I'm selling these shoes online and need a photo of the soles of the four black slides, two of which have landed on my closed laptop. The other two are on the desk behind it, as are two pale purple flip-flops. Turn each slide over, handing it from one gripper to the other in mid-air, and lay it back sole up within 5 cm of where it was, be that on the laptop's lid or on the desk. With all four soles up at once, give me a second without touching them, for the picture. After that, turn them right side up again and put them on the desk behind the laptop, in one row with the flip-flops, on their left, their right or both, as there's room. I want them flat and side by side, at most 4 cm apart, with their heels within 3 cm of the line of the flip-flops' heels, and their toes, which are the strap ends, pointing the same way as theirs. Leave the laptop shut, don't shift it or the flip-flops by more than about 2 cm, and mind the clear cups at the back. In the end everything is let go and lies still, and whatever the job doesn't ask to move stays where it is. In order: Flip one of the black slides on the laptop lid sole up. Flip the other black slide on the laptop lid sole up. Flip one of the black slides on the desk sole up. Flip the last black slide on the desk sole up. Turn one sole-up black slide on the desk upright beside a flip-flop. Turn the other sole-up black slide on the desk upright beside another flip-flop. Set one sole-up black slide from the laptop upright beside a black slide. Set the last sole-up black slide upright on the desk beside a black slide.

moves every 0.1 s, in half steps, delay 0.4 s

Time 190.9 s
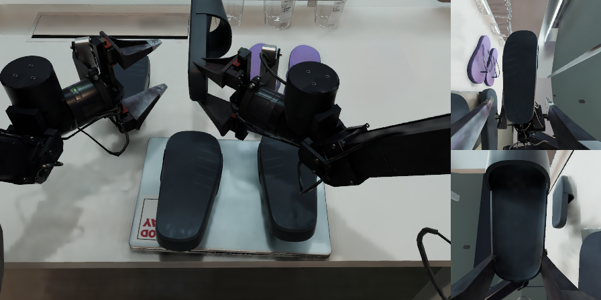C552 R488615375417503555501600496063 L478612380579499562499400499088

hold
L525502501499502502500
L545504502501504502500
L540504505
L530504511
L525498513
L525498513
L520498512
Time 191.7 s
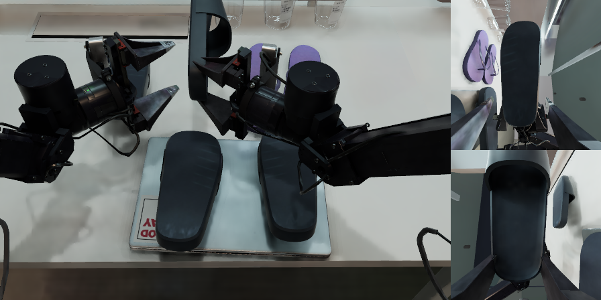C552 R488615375417502555501600497063 L484613380581500559500400499088

L516500511
L512500508
L509500507
L509500507
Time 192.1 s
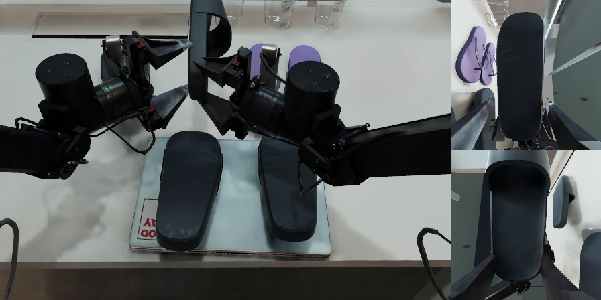C552 R488615375417502555501600497063 L489613381580500559501400498088

L510498509
L510500509
L504500507498500499460
L501500504498500499460
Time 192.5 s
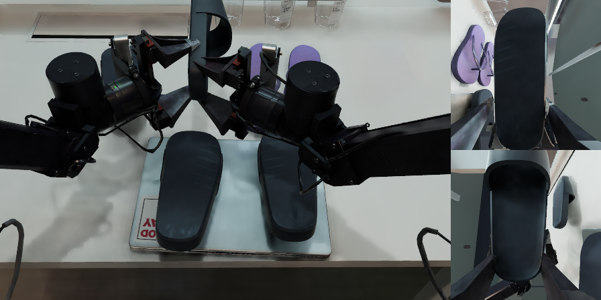C552 R488615375417502556501600497063 L492613382580499560501400498088

L499500502498500499460
L498500501498500499460
L498502501498500499460
L499500502498500499460
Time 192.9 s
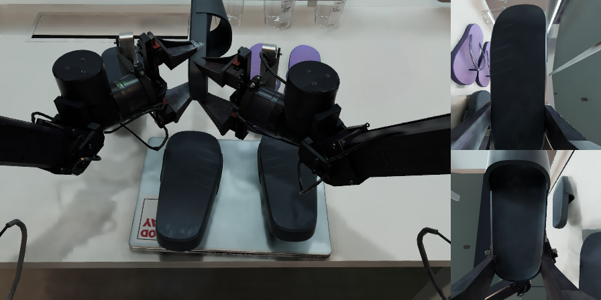C552 R488615375417502556501600497063 L493613383580499560501400498072

hold
hold
hold
hold
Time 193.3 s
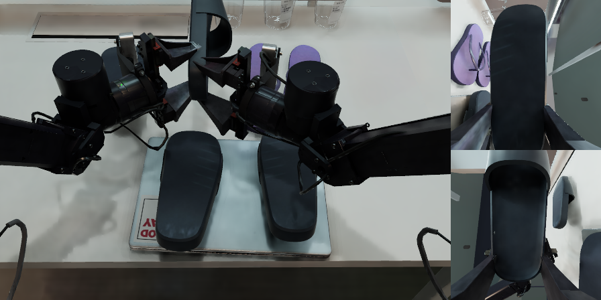C552 R488615376417502556501600497063 L494613383580499559501400498070

R500500500500500500525
R500500500500500500525
R498500499500500500520
R500508500 L500492500
R500508500 L500492500
R500508500 L500492500
R500508500 L500492500
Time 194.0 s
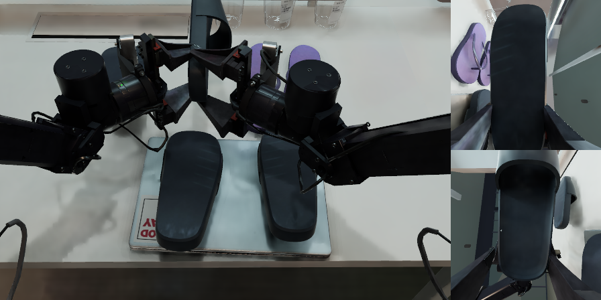C552 R488614376417501556500600498085 L493614383580501559501400501070

R516510496 L493494502
R530512490 L486496504
R549514483 L474500509501500511490
R560516478 L467502515500500521490
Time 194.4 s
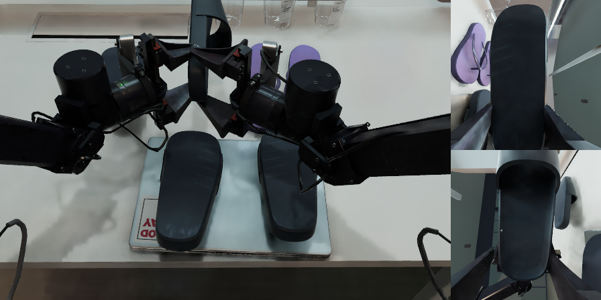C552 R488614376417501556500600498086 L493614383580501559500400501070

R569506476 L469508520498502529490
R571496478 L476510520499504533490
R555494482 L484514514498504529490
R549494483497496497500 L487520515497506532490
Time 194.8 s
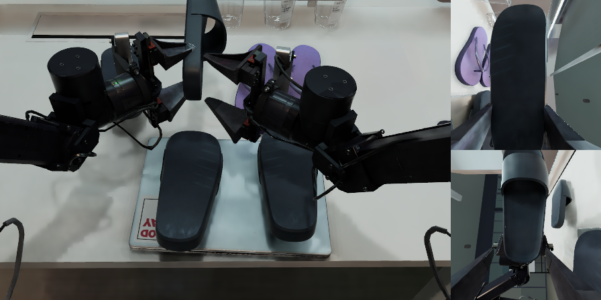C552 R495615373417501556500600498086 L490614385580503560504400500070

R552490484495496496500 L488522520495506538490
R545492488494496498500 L491528524496506543490
R532502490494496498500 L490540526493504546490
R513514491492496498500 L492544527493504546490
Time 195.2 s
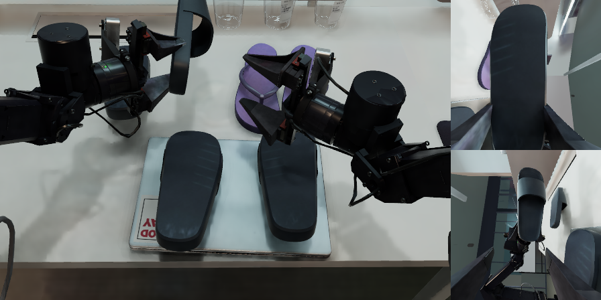C552 R508612371418499557499600500086 L486617389579519559523403501070

R504514493492498498500 L495542524493504546490
R501514496494498498500 L500540521493504546490
R501514498494498498500 L500540521493504546490
R499514498 L498540520494504544490
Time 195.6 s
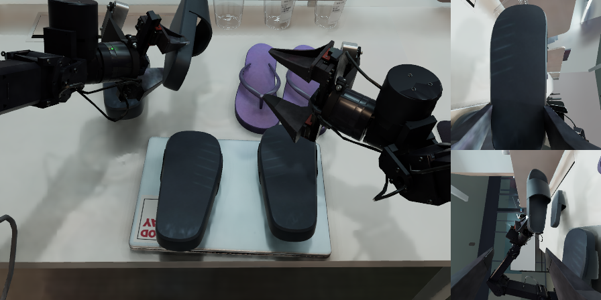C552 R516608369417499556499600500086 L484621395573539556547412502070

R499514498 L497540518494504544490
R501512498 L499540516493504546490
R500508500 L500540515493504546490
R500504500 L499542512493504546490
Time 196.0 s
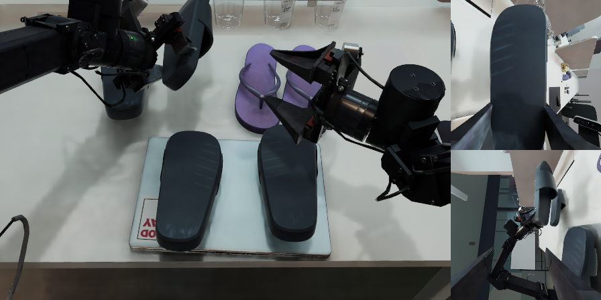C552 R516608368417500556500600500086 L485628400560560553570428502070

L497542512493504546490
L497542512493502546490
L495542509493502546490
L494542507493502546490
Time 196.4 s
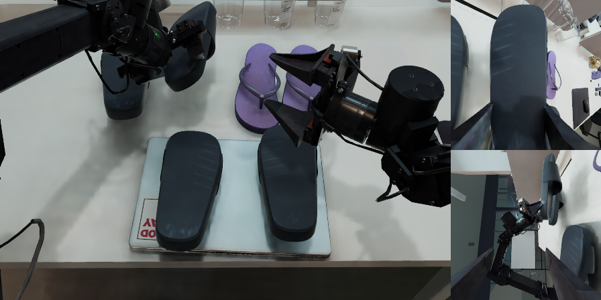C552 R516610368417501555500600498086 L485635404545574550585447501070

L491542504493502546490
L489542501493500540490
L488542497494498536490
L487538494496498522490
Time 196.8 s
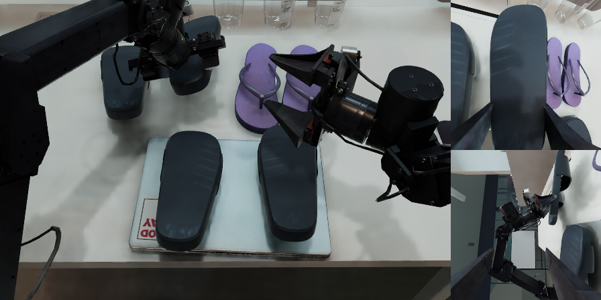C552 R516610368417502555500600498086 L487644408523585547597475499070

L487530494497498512490
L488518497498496506490
L488512499
L488510497498496506518
